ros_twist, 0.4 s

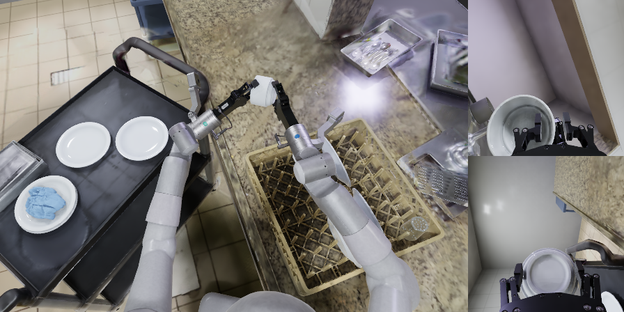R 672 62 382, 88 47 -7, -2 -11 -99, 70. L 664 125 411, 56 -70 44, -48 15 86, 29. Camera 92 61 1041, 48 10 -87, 21 -98 0

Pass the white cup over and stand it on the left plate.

right_twist: {linear: {x: -0.001, y: 0.001, z: 0.001}, angular: {x: 0.00, y: 0.00, z: 0.00}}
right_gripper: {position: 0.029}
left_twist: {linear: {x: 0.000, y: 0.001, z: 0.000}, angular: {x: 0.00, y: 0.00, z: 0.00}}
left_gripper: {position: 0.000}
